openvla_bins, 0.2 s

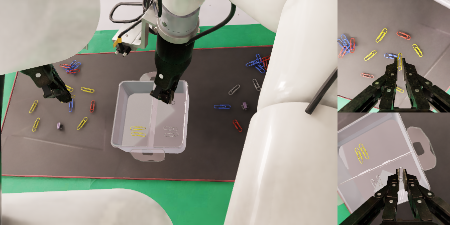R -2 -30 936, -7 41 91, 50 -77 39, 7. L -211 -33 960, 24 43 87, 32 81 -49, 7. Camera 865, -17 -42 -89

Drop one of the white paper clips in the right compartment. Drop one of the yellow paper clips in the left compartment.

128 128 128 129 128 128 50 140 126 122 130 133 129 0
